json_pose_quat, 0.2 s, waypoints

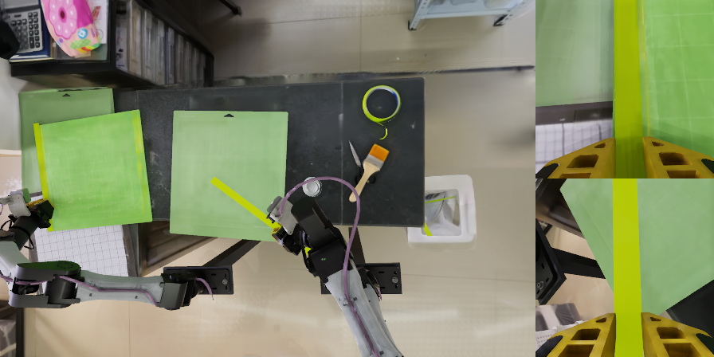R 157 -40 102, 6 72 -70, 69 -54 -49, 16. L 254 714 20, 61 6 -79, 8 -100 -1, 16. Camera 289 -211 1055, -1 20 -98, -6 -98 -20
{"right": {"position": [0.157, -0.040, 0.102], "rotation": [0.350, -0.860, -0.329, -0.171], "gripper": 0.016}, "left": {"position": [0.254, 0.714, 0.020], "rotation": [0.017, -0.945, -0.038, -0.324], "gripper": 0.016}}

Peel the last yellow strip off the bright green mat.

{"right": {"position": [0.175, -0.036, 0.131], "rotation": [0.388, -0.832, -0.321, -0.234], "gripper": 0.013}, "left": {"position": [0.251, 0.710, 0.012], "rotation": [0.008, -0.950, -0.045, -0.308], "gripper": 0.012}}
